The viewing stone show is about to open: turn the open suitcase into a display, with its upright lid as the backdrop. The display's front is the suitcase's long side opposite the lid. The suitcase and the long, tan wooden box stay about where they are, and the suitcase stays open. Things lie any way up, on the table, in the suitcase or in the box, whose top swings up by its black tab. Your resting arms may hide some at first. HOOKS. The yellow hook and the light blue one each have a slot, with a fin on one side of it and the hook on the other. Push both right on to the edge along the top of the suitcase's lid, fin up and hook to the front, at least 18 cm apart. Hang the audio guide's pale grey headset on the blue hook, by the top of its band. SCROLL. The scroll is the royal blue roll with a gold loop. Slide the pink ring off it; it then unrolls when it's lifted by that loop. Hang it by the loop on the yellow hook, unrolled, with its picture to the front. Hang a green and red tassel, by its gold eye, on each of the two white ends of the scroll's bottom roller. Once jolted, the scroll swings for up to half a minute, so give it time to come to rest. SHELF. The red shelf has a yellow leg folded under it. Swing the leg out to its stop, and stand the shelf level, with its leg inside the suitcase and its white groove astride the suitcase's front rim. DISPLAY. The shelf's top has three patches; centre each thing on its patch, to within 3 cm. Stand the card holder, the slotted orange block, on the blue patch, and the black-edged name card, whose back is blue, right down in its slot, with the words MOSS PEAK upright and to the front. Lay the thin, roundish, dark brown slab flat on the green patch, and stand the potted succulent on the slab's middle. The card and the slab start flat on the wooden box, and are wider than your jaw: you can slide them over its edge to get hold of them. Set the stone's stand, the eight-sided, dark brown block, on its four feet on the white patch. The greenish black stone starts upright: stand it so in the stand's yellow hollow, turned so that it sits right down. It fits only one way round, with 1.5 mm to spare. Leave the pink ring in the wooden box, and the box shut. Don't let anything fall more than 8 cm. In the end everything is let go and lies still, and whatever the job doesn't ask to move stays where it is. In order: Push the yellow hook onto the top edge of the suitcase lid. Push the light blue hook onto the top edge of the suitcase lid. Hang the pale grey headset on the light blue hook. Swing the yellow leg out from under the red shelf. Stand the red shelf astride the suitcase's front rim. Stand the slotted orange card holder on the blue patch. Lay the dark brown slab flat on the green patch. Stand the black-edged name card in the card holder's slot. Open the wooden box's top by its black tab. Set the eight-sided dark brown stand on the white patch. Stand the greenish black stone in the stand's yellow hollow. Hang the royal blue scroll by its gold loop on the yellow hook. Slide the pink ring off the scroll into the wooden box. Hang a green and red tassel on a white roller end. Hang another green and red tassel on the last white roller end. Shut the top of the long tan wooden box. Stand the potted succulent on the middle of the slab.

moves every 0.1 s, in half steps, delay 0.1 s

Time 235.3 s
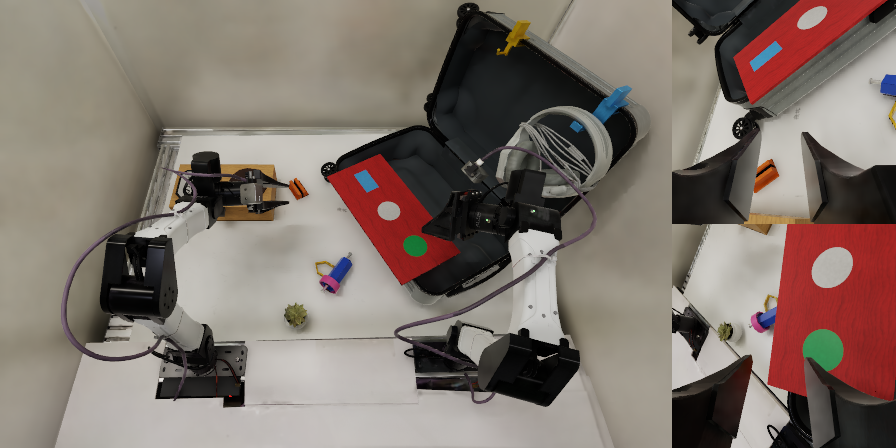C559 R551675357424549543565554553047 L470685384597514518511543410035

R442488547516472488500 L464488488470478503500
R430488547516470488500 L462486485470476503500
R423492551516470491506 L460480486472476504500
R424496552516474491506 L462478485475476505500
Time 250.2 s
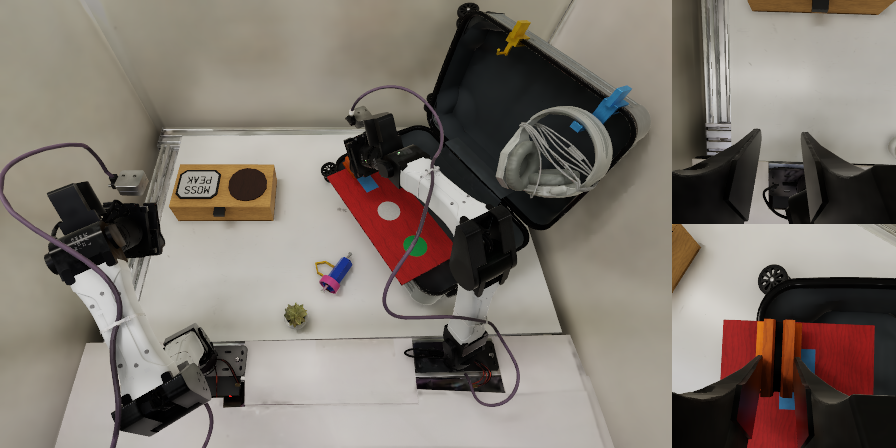C559 R516690411462564567586498550026 L405669341495575566600500507035

R524466486510494506490
R521462488511494507490
R516460488511494507490
R514458488511494507490
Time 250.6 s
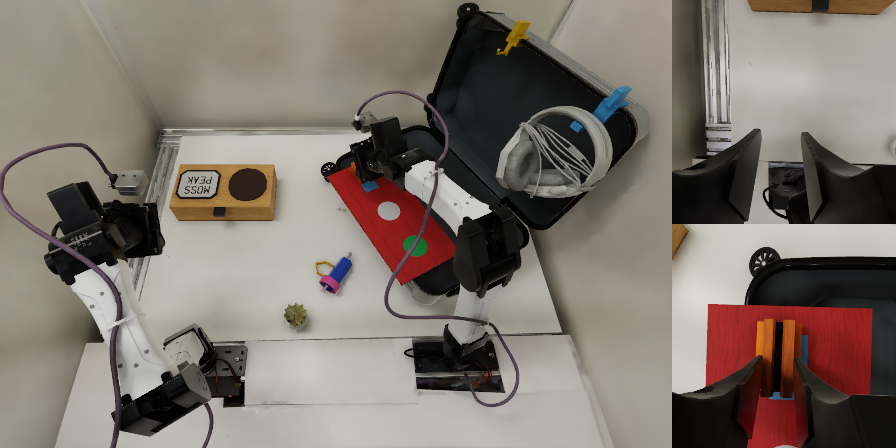C559 R520693410464566565587499549026 L405669341495575566600500507035

R512458489513494507490
R514460488513494507490
R514462488513494507490
R508456493514494508490
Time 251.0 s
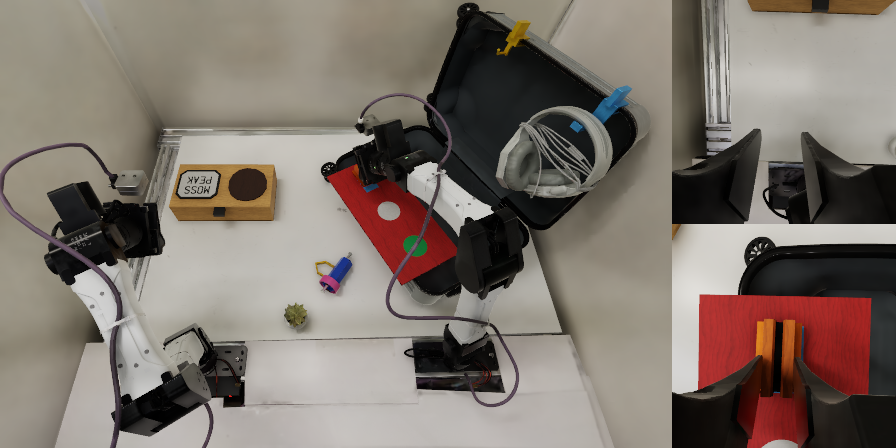C559 R522695409465568565587499549026 L405669341495575566600500507035

R502452496514494508490
R498448497515492510490
R498448497517492509490
R498448497517492509490
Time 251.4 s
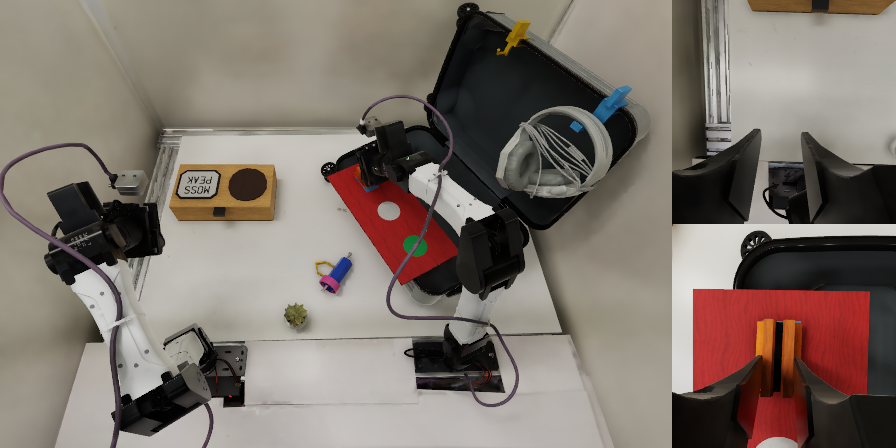C559 R523695408465568564587499548026 L405669341495575566600500507035

R498448497516492507490
R497448499516494507490
R494458506514496508490
R494478506509498504490
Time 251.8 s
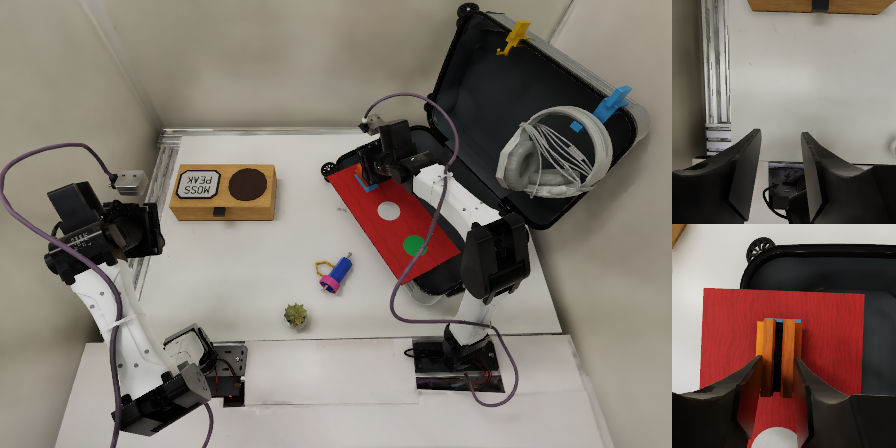C559 R523689407461563567586499551026 L405669341495575566600500507035

R497498506
R499510503
R500510500
R500512500
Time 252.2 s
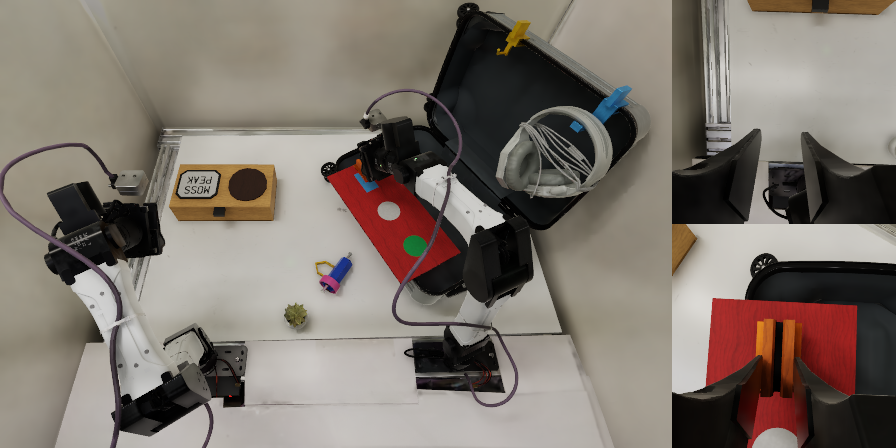C559 R522688408460561568586499551026 L405669341495575566600500507035

R500510500
R500510500
R501508502
R500508500
R500508500
R500508500
R498508501
R498508501
R498506501
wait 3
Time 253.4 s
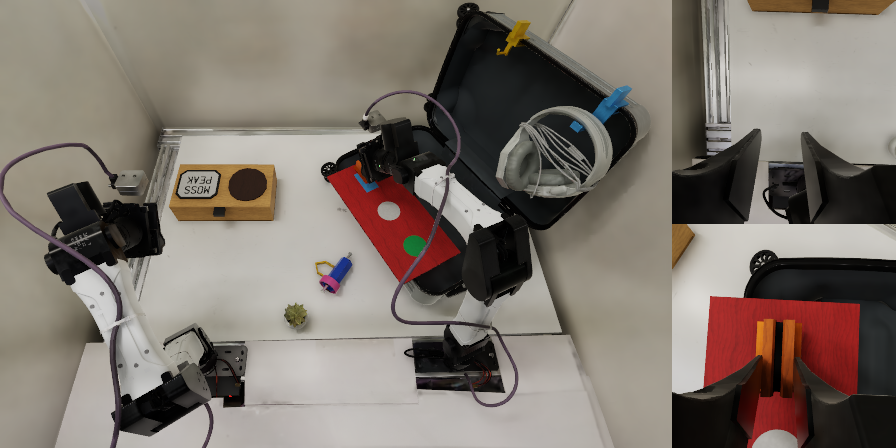C559 R522689408461562568586499551026 L405669341495575566600500507035

hold
R502502499
R503506501
R504512500
R504518500
R505522502498500501490
R505520502
R506516506
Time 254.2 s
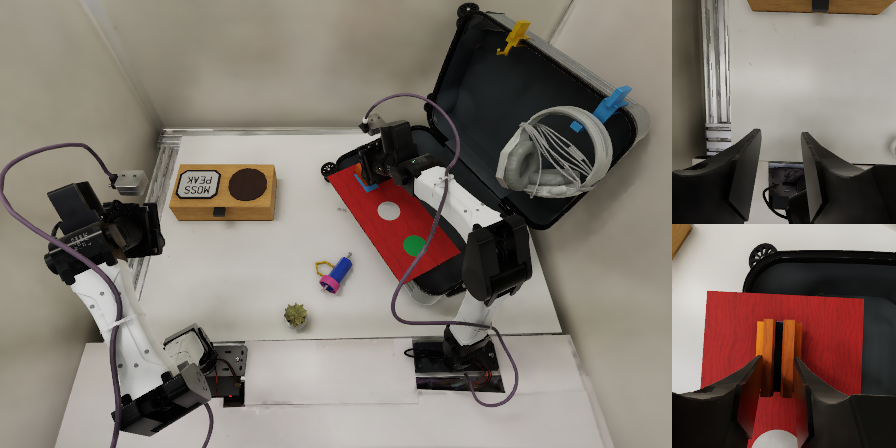C559 R523691408461563567586499551026 L405669341495575566600500507035

R507518505
R506518503
R506520503
R504518502
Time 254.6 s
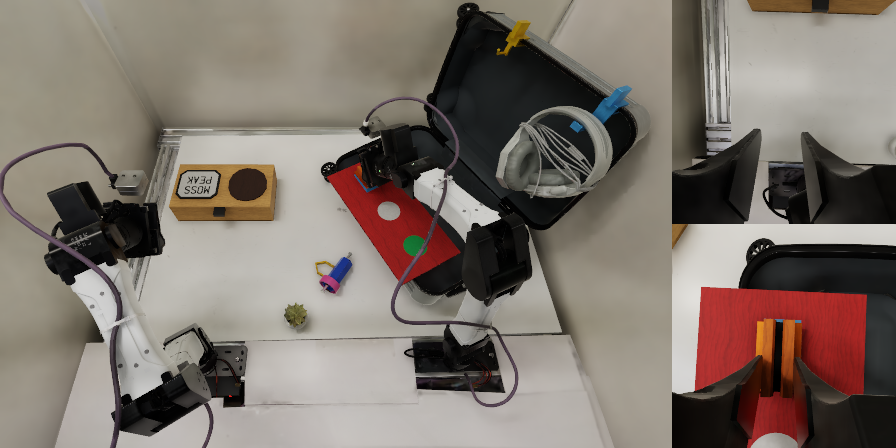C559 R523694407461564567586499551026 L405669341495575566600500507035

R504516502
R504514502
R504512502
R504514502
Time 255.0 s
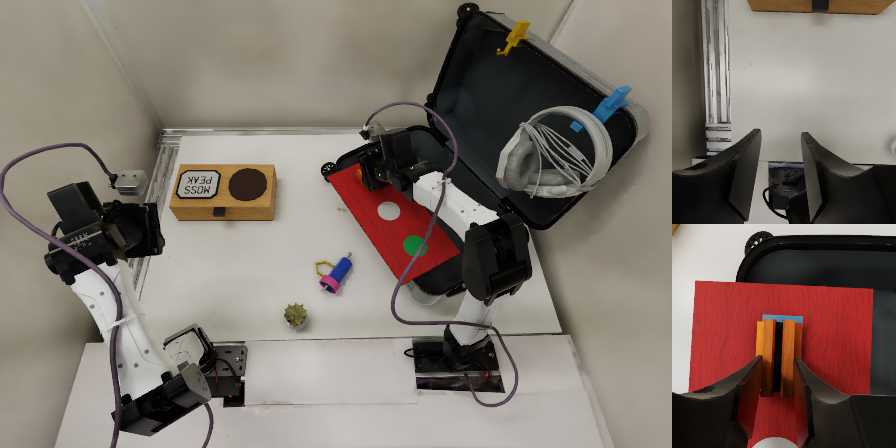C559 R524697407461564566586499551026 L405669341495575566600500507035

R504514502
R505516502
R508520498
R509526492
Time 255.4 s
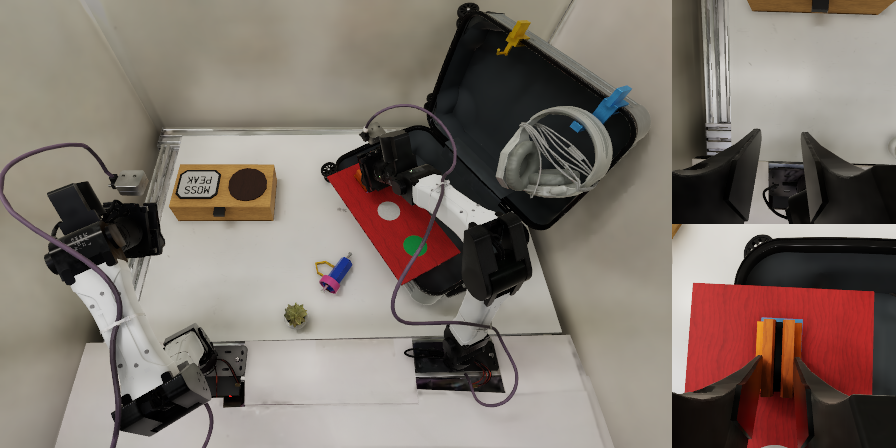C559 R523698408461562568586499551026 L405669341495575566600500507035

R510528490
R500500500500500500490
R500500500500500500490
hold
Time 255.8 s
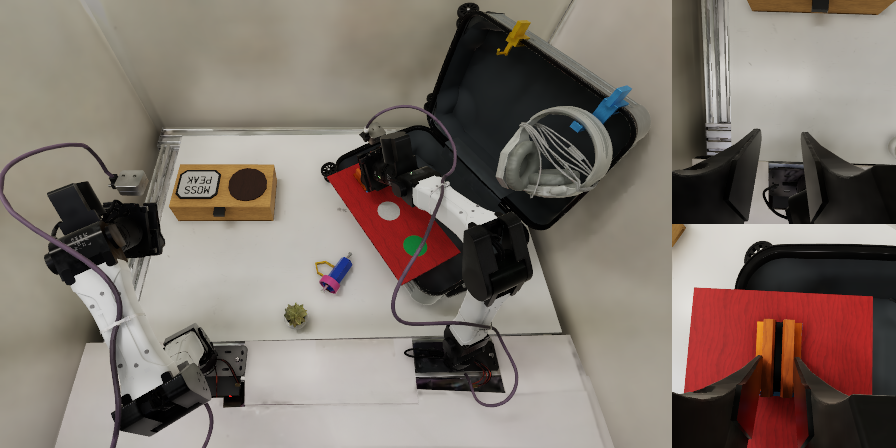C559 R523697408460560569586499551026 L405669341495575566600500507035

hold
R499500498500500500520 L504504528497506495500
R499502498500500500520 L509506557494510490500
R504494491500500500519 L512506583492514486500
R510488485 L511502600492510486500
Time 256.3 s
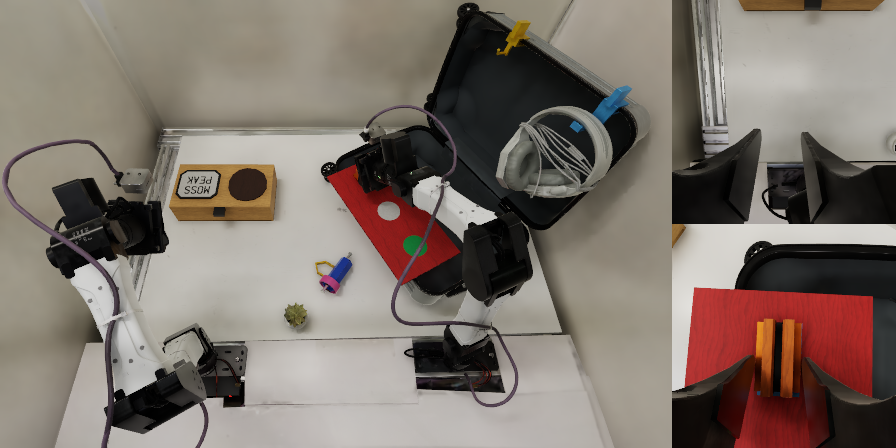C559 R523697408460560569586499551045 L407672345503578562600496501035

R512480477 L508494603498508488500
R512480477 L505482573503502494500
R517466470 L504480571507502496496
R520450466 L507486577504502495500
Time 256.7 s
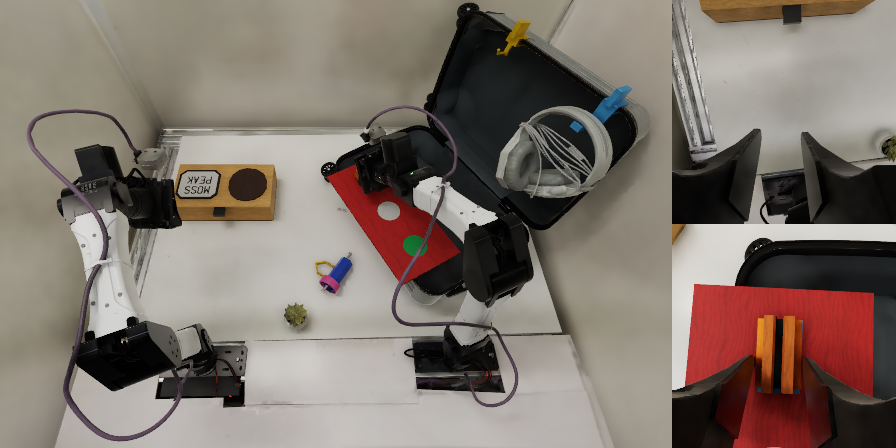C559 R523697407460560569586499551045 L409674358511582556599489496035

R524440461 L514494593502504495500
R522450469 L508494576
R527446471498502501500 L510496575503502498500
R531444473 L510494575504500500500
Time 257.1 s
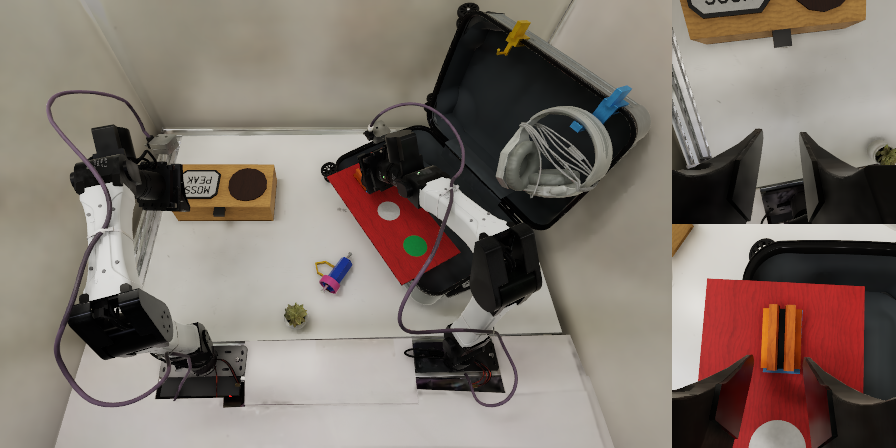C559 R525692403460560569586499551045 L412677368517584552599485491032

R534432471496502500500 L516494592504502500500
R525428479 L510498575
R535424469500504504500 L507504574504498502495
R548432455498506504500 L509502573506498506495
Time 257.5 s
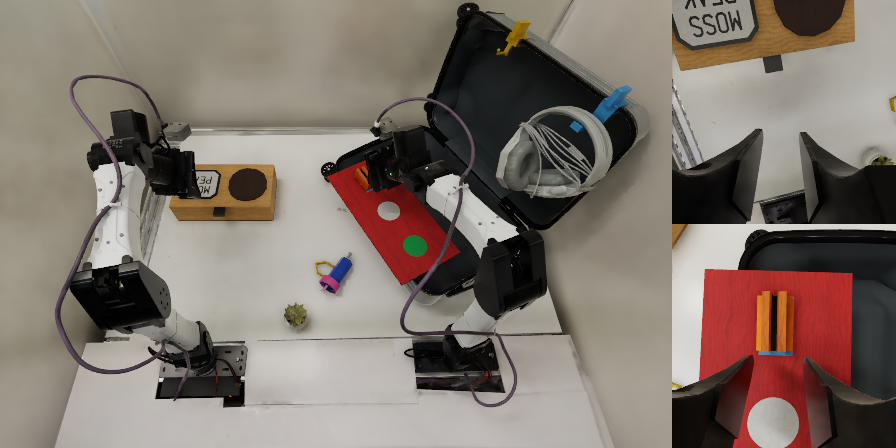C559 R529686401461563568587500550045 L416679379521584549598483487031

R564438443492508502500 L512502590508500507500
R550444454495506503500 L507500574508498507500
R549450449493506504500 L506506572506496506500
R551454444493508504500 L510506575507496508500
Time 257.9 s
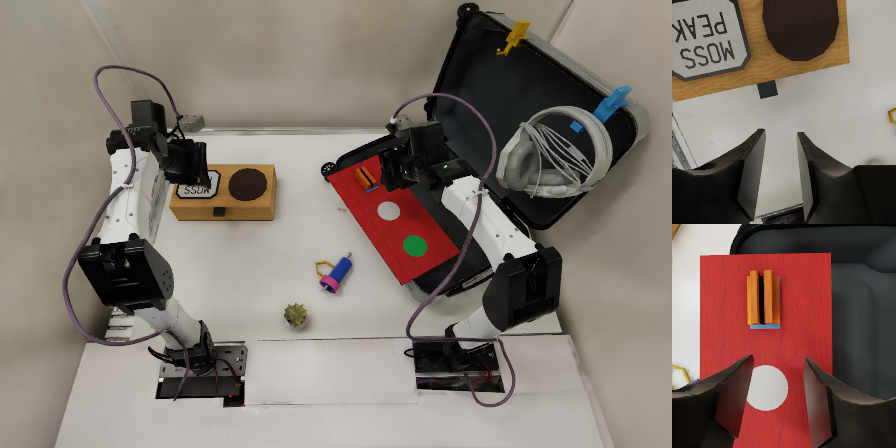C559 R537681396464565567589502546045 L420683389523585548597483484028

R564456434490510503500 L513506592509496508500
R550456446493508504500 L509506573509496508500
R547458441493508504500 L513510571509496508500
R547464437493508504500 L512508574510496510500
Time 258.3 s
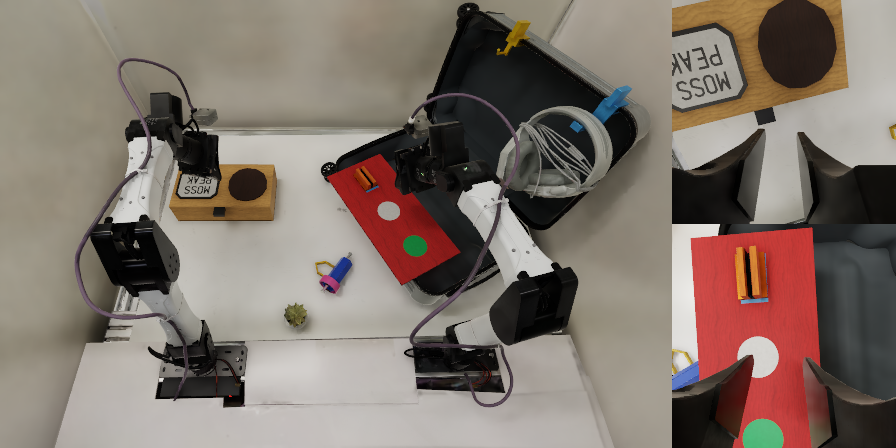C559 R545677389468567566591504541045 L424687398523585547597485482028

R556462429492512502500 L515508591513496511500
R545464442495510503500 L507506574510494510500
R544466436495510503500 L513514571510494510500
R545470433494510501500 L515514572510494510500
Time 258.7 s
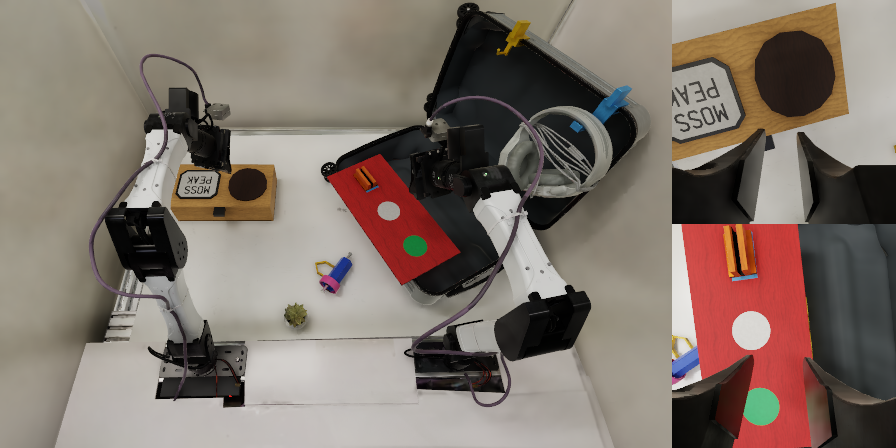C559 R553673382471569566593505536045 L428691408521585548597487479028

R556468425494514501500 L520516588515494510500
R542470437497510502500 L511510572512494509500
R540470433497512502500 L513518568512492509500
R539474432496512500500 L518518568513492511500
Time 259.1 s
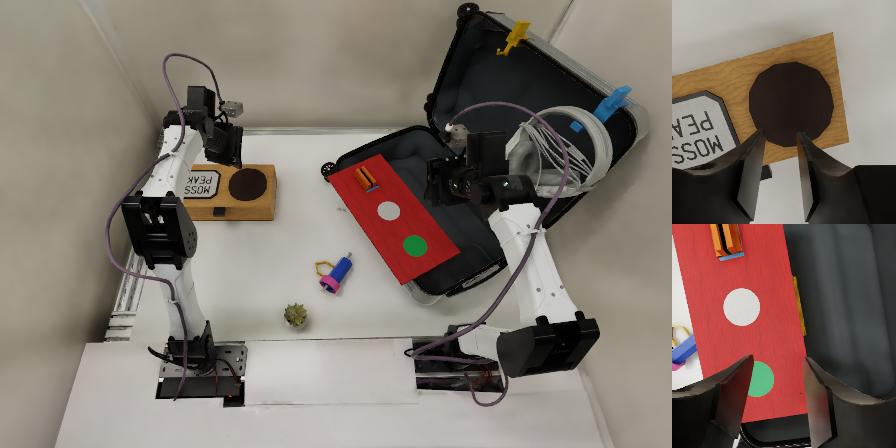C559 R560670374476570567596505529045 L433697416520585548597490478028

R550474421495514498500 L524522583516492512500
R538474437497512499500 L513516568515492510500
R538472433499512498500 L514524566512492509500
R538474428500512496500 L515526563512492509500
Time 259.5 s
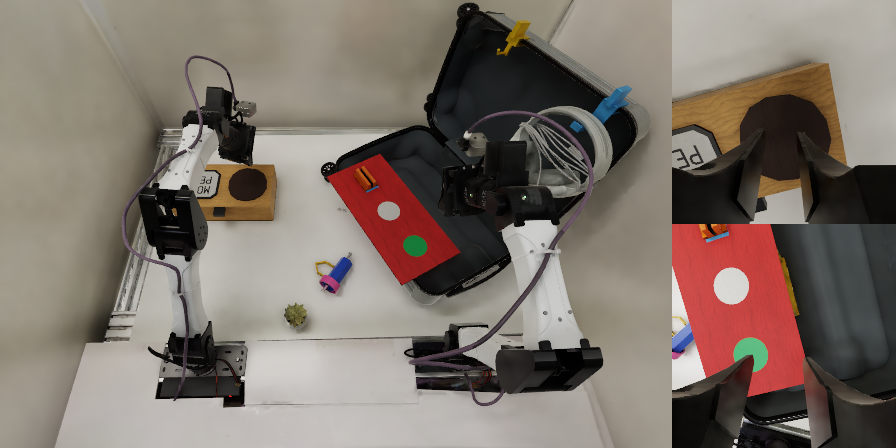C559 R566667366481571567597506522045 L439703424518585550597494476028

R544476424500516496500 L519528570512490509500
R538476433500512496500 L512524562512490509500
R532478438499510494500 L501510543509490508500
R525484447499508494500 L492490527510490506500
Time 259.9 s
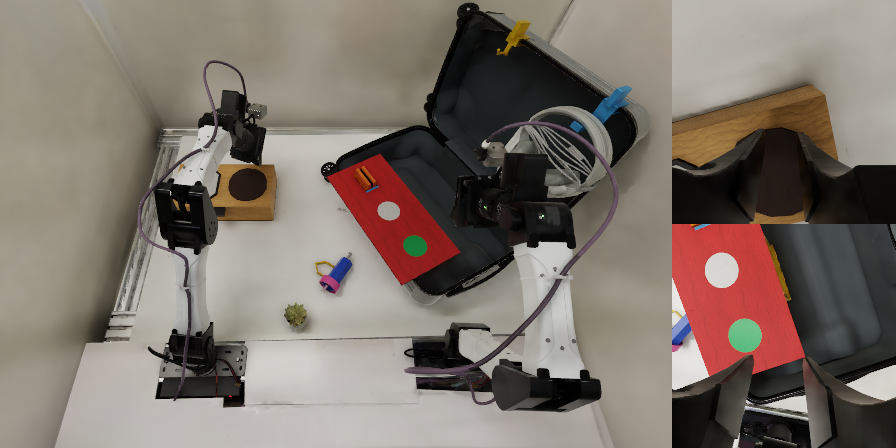C559 R572664357487571569599505514045 L442711430515585550597496477028

R525490451499508494500 L489474525512492505500
R524488452501508493500 L486472524514492504500
R520488459501508493500 L485474522512492505500
R517490465499506494500 L484476521511492503500
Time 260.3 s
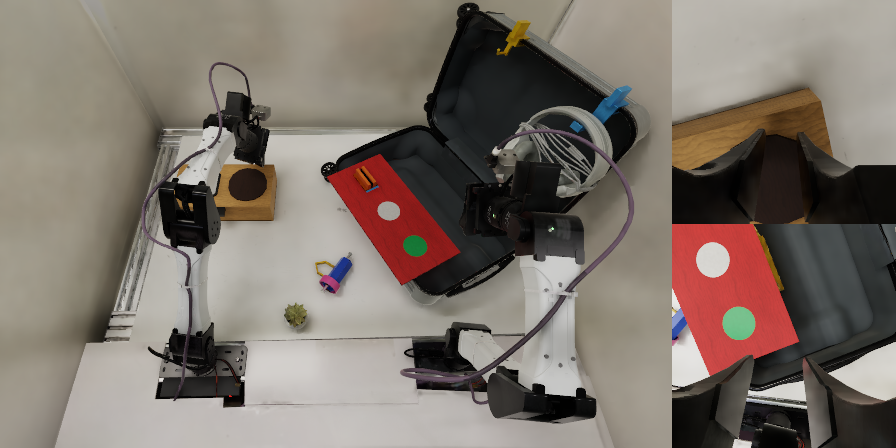C559 R575663352491571569599503510045 L443710431515585551597497477028

R516492471499506494500 L487476517508492502500
R516490472500506496500 L490480515507494501500
R516488471502506495500 L493490508505496502500
R516486471502506495500 L494502501
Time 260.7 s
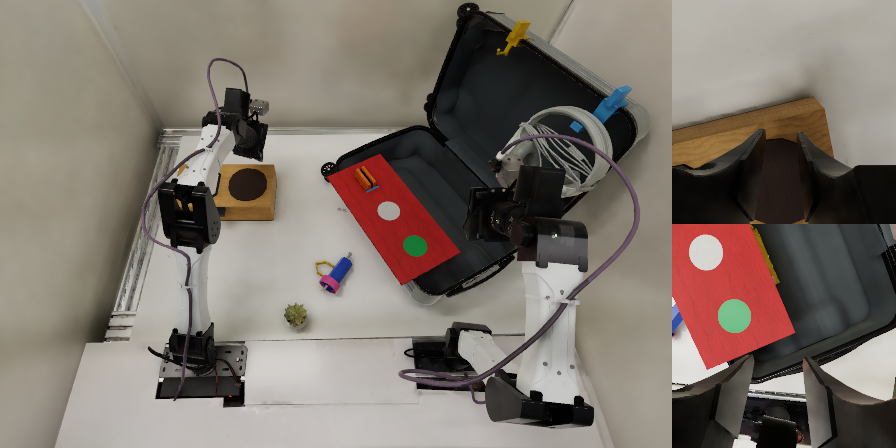C559 R577663349493572569600502507045 L442707434512582556598499479028

R510488476502504495500 L494506497
R508490482 L496508493
R507492487 L498508492
R505492488 L498506492
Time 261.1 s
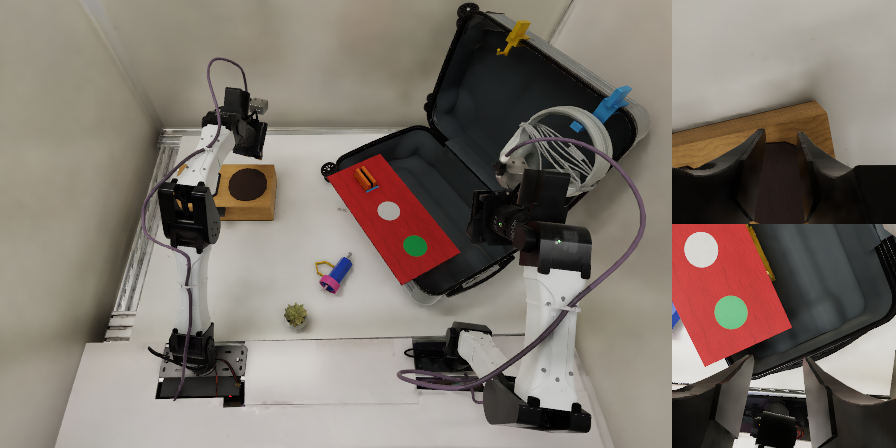C559 R577662348495572569600502506045 L441708434511582556598500480028

R506492490 L500500496
R506492490 L501496497
R504492491 L500492500
R502494492 L500492500
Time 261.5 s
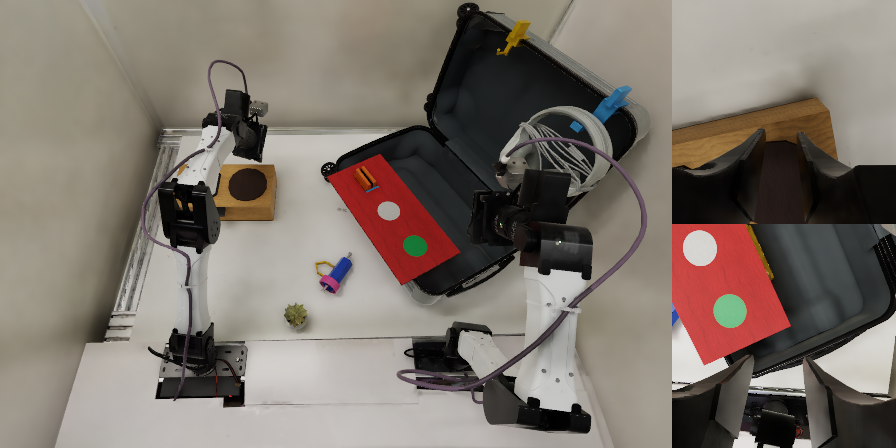C559 R578661347496572569600501506045 L441709433511583555598500480028

R502498495 L500492500
L500492500
L502492499
L502492499
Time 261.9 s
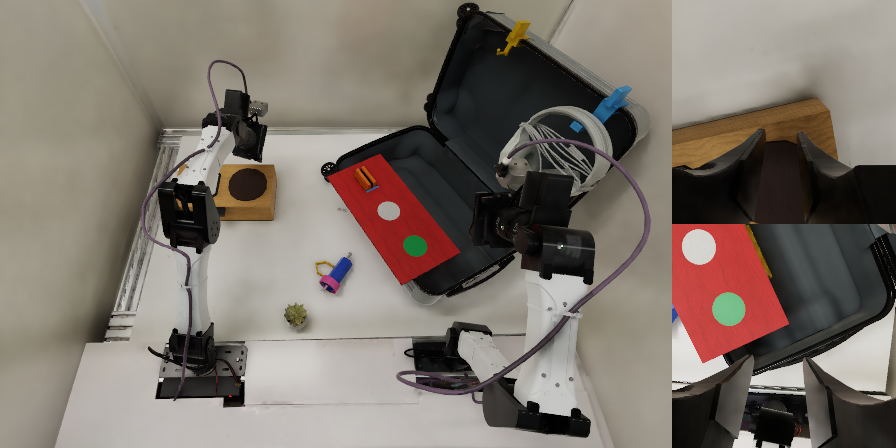C559 R578661346496572570600500506045 L441708433511583555598500480028

L502492499
L500492500
L502492499
L502492499
L500494500
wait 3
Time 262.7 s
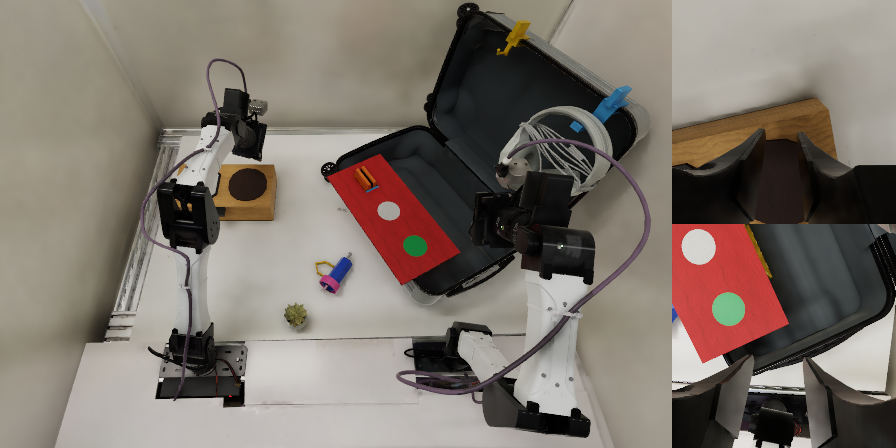C559 R578661346496572570600500506045 L441707433511582556598500480028

hold
L500508500
L500512500
L497516499
L494518501
L493514504
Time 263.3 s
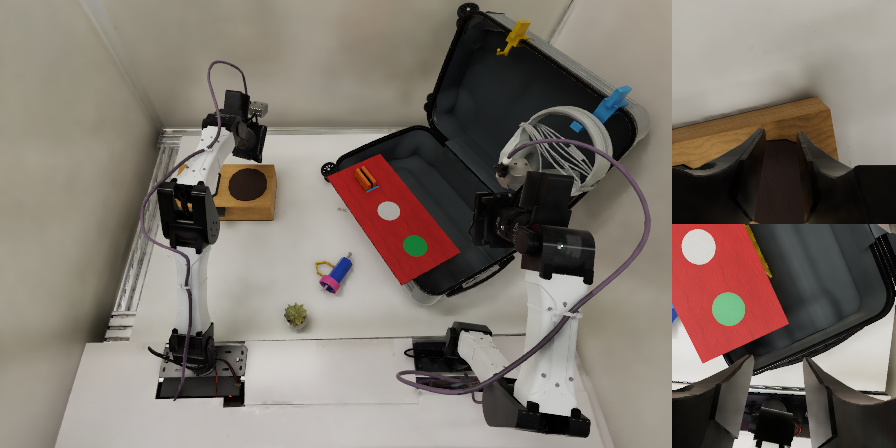C559 R578661346496572570600500506045 L441710433511583554598500480028

L492512507
L495512507
L498508505
L500510504
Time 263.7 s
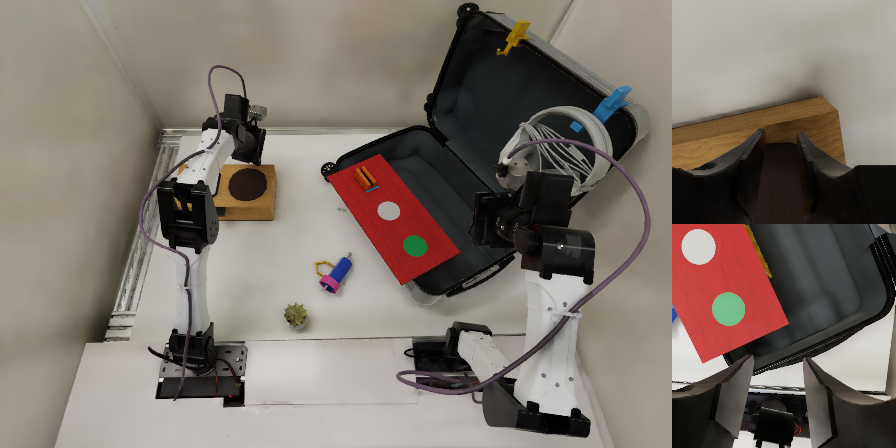C559 R578661346496572570600500506045 L440713433511583554598500481028

L500510504
L498508505
L499508507
L499510507
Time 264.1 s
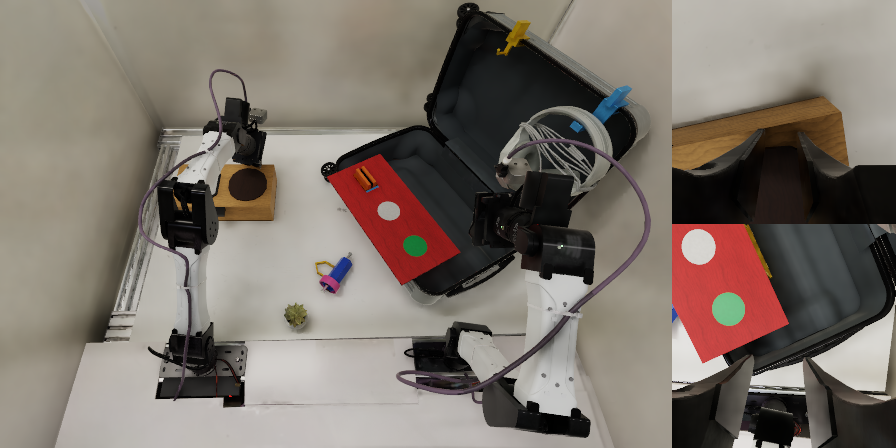C559 R578661346496572570600500506045 L440715433511583554598500481028

L498512505
L498516505
L498522504
L498524504
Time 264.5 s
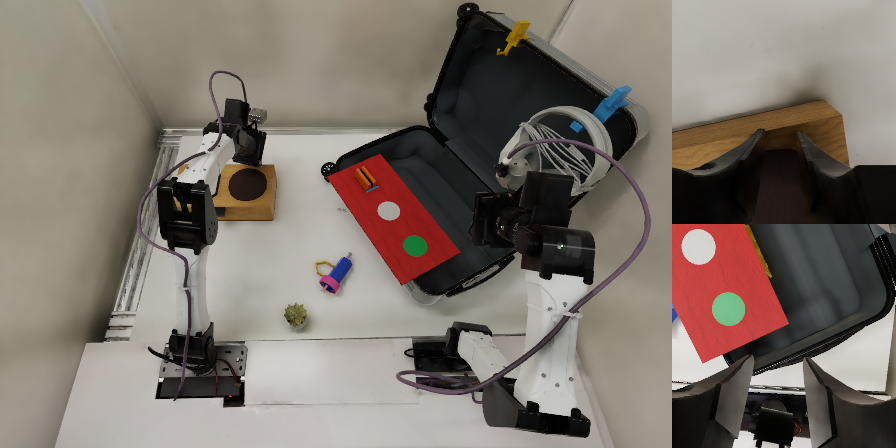C559 R578661346496572570600500506045 L440715433511582556598500481028

L498530501
L497536499
L500500500500500500500
hold
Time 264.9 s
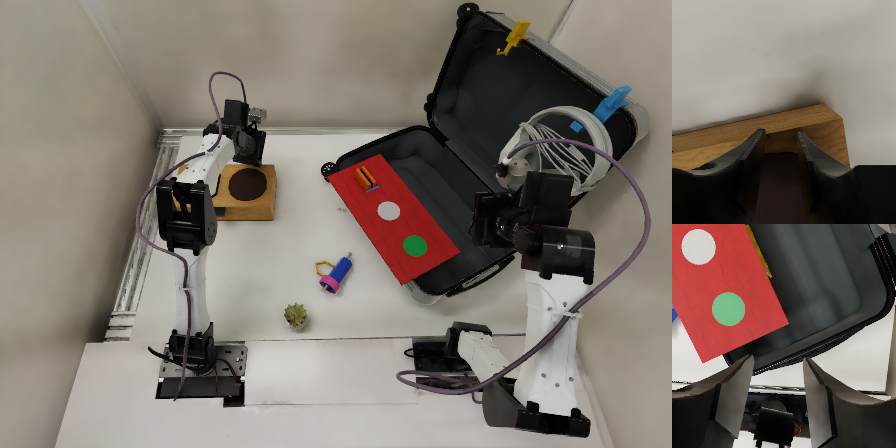C559 R578661346496572570600500506045 L440714434511581558598500481028

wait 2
L499502494
L497504490
L494504478
L493506463
L490506453
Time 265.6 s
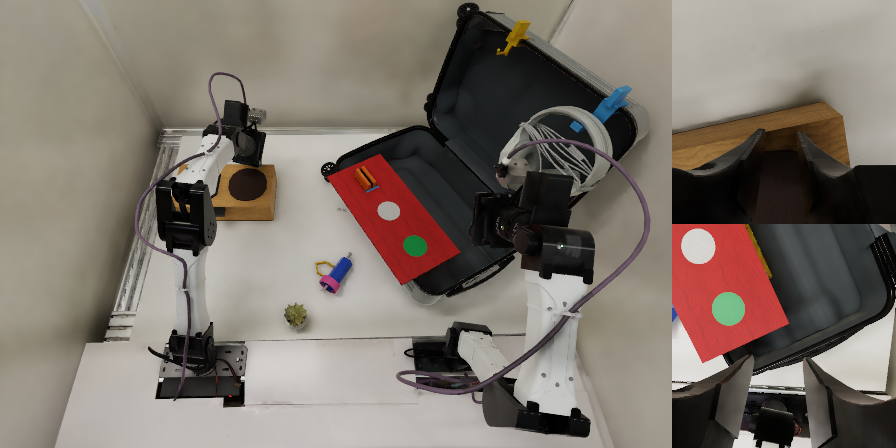C559 R578661346496572569600500506045 L439714431511581557598500481028

L488506454498500501500
L488506463
L489508469498502501500
L492508474
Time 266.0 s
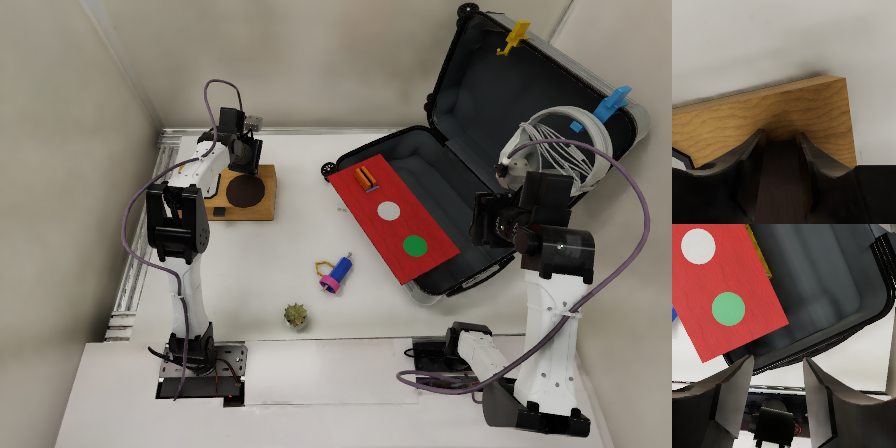C559 R578661346496572569600500506045 L438714424511582556598500482028

L496508484
L497508486
L497508486
L495508482
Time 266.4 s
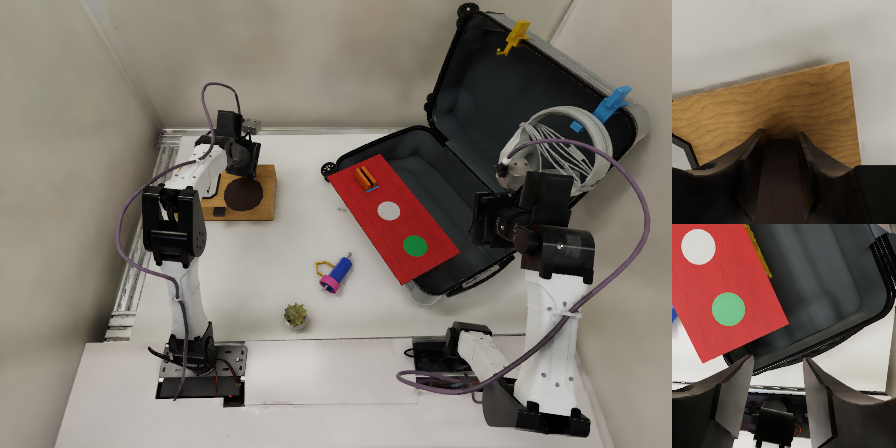C559 R578661346496572570600500506045 L437714421510583555598500482028

L496508481
L497506483
L499508489
L499508494
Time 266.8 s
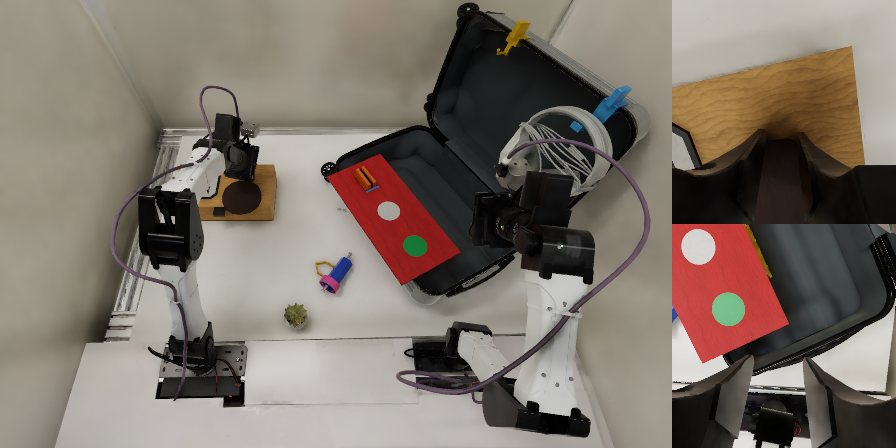C559 R578661346496572570600500506045 L436714419510583555598500482028

L499510498
L500510500
L502510499
L502510499
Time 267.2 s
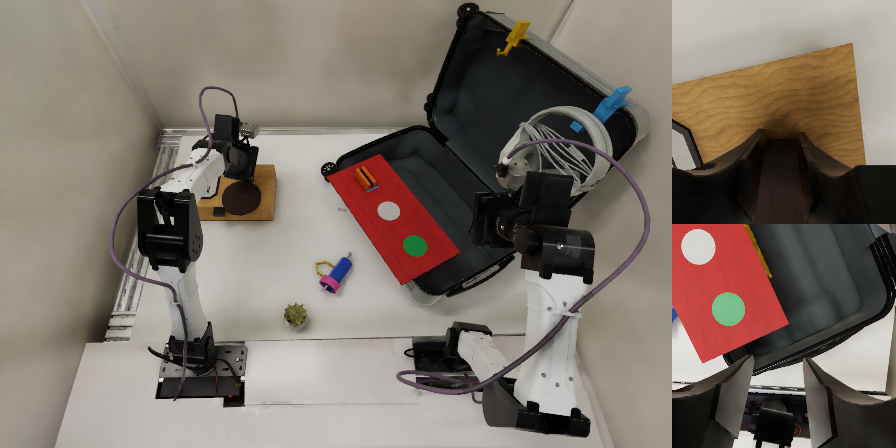C559 R578661346496572570600500506045 L436714419510583556598500482028

L502508499
L502504499
L502504499
L502504499
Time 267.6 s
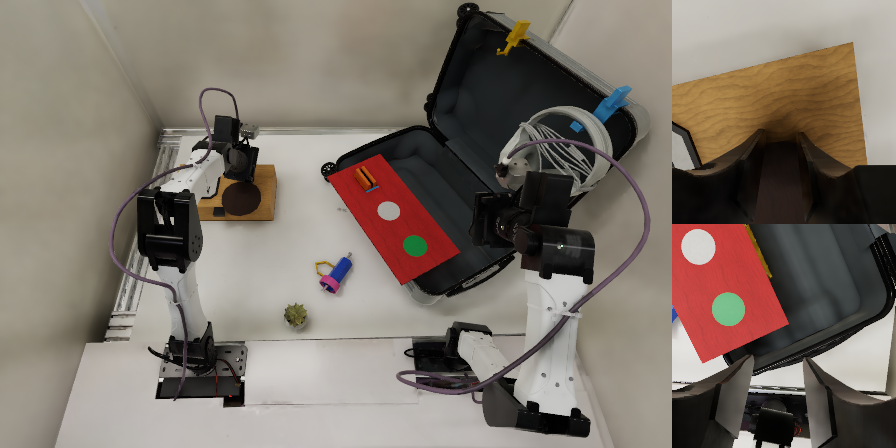C559 R578661346496572570600500506045 L436715419511582556598500481028

L502504499
L502504499
L502504499
L502504499
L502504499
L502504499
L502504499
L502504499
hold
L502504499
L502504499
hold
L502504499
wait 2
L506500506
L509496511497502499500
L511490519
L510486526
L510488522
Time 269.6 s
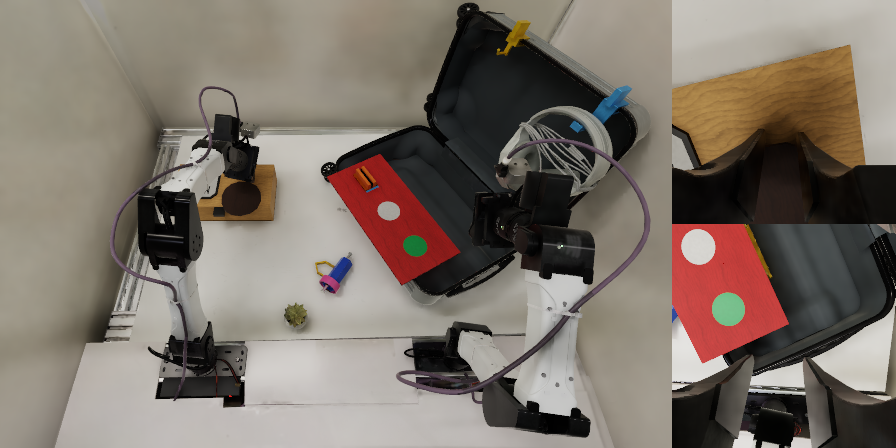C559 R578661346496572570600500506045 L437714420512582556598500480028

L507494512
L506480503
L506460503
L506440506
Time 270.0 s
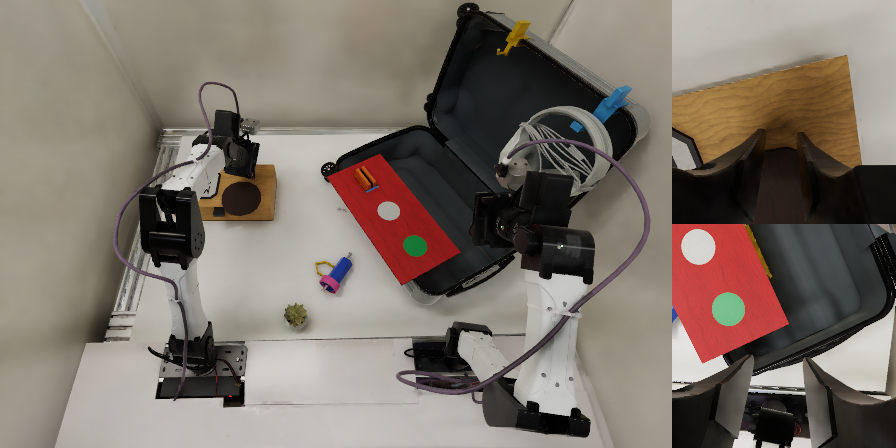C559 R578661346496572570600500506045 L437711421512583555598499480028

L507432505
L506454499
L506478494
L505498493494500501500
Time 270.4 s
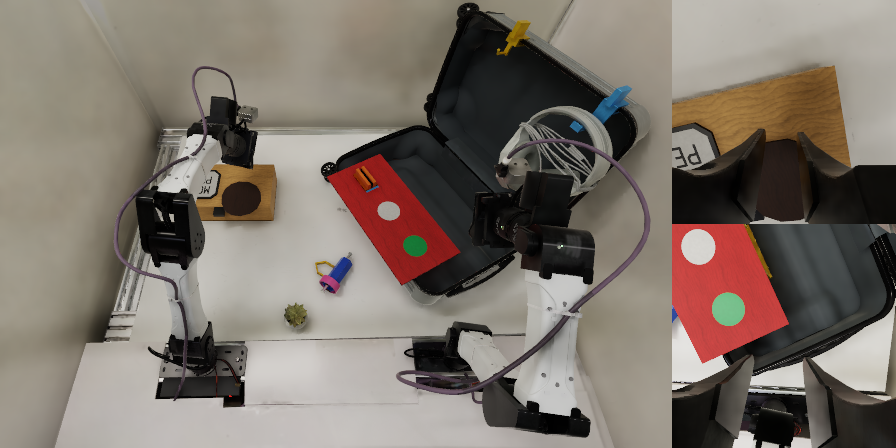C559 R578661346496572570600500506045 L437703422512582557598500480028

L504500495
L505496502
L505496504
L503496505
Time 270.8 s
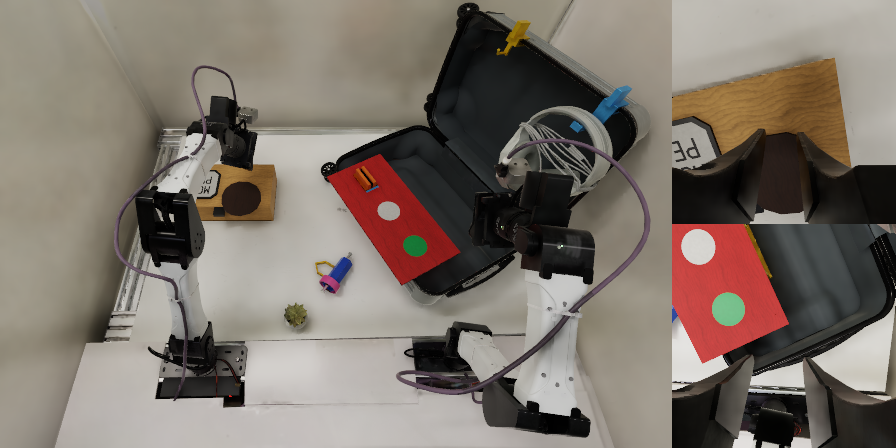C559 R578661346496572570600500506045 L437703421512583555598499480028

hold
hold
hold
hold
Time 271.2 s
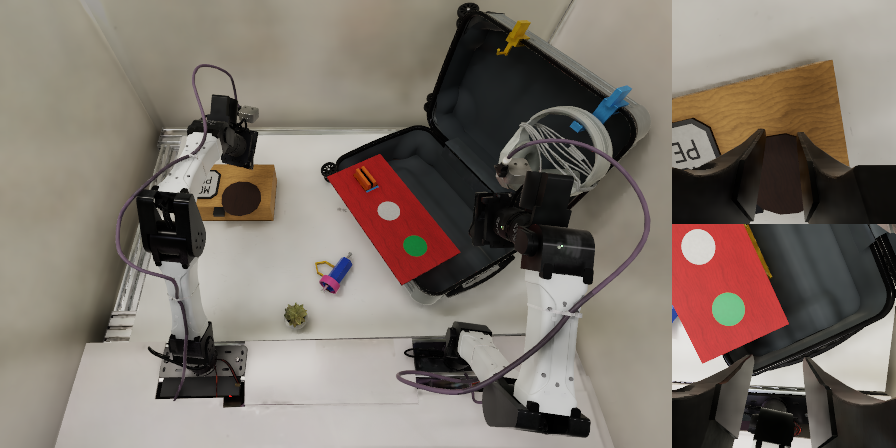C559 R578661346496572570600500506045 L437703421512583554598499480028

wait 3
L497494499507504508500
L499490498511510515500
L498482492518518524500
L497474486526524534500
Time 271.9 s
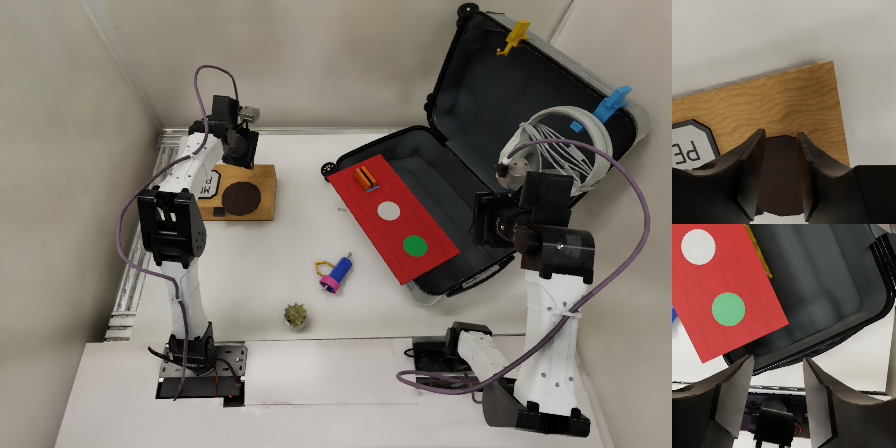C559 R578661346496572570600500506045 L438705421510583555597503478028

L493454483532528540500
L489432493540528542500
L487424498545528543500
L485434494543528544500
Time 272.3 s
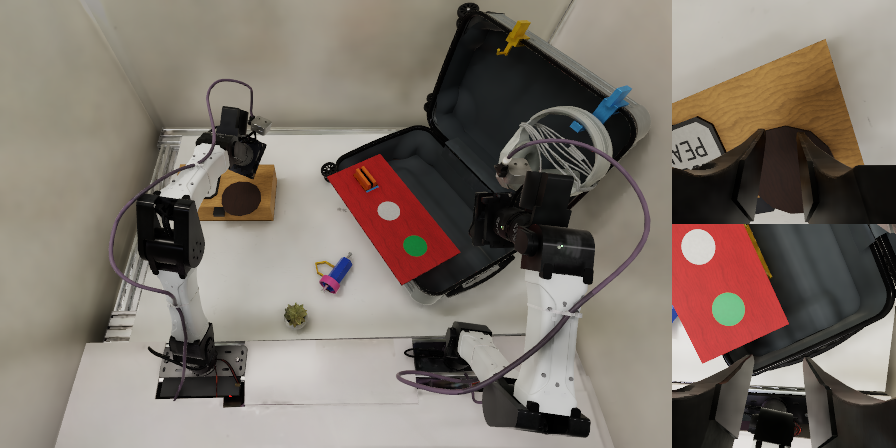C559 R578661346496572570600500506045 L439703417505579562591521466028

L484444488540526546504
L482444489539526549500
L482442485539524549505
L481440483541524548500
